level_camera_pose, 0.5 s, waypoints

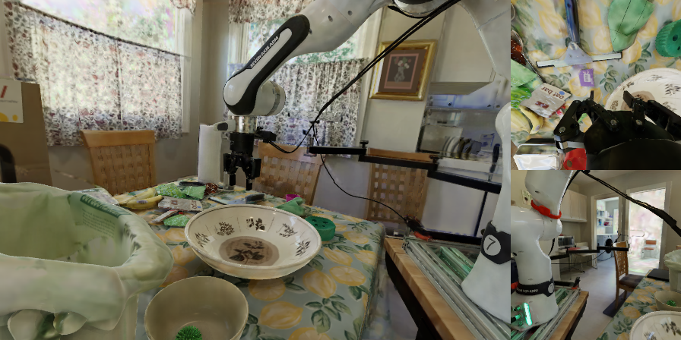R -29 225 760, 3 100 -1, 75 -3 -66, 70. Camera 346, 2 22 98, 100 -8 0
R493556440503600499575497434070

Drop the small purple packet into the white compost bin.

R483564454500600500582500443070
